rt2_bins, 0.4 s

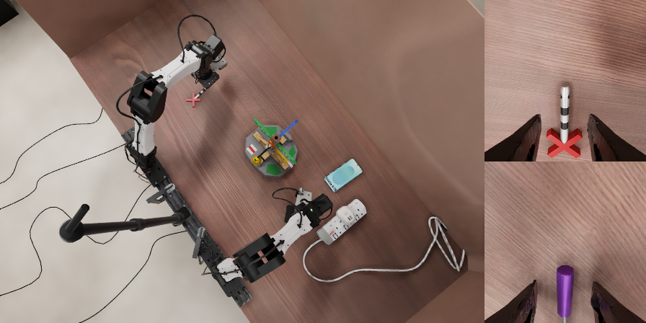R 346 -254 13, 1 2 -100, 67 -74 -1, 40. L 366 370 58, -1 0 -100, 17 -98 0, 38. Camera 181 -132 1406, 8 12 -99, 81 -58 0

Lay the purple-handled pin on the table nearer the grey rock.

0 129 129 128 130 127 128 252 128 128 128 128 128 128 156
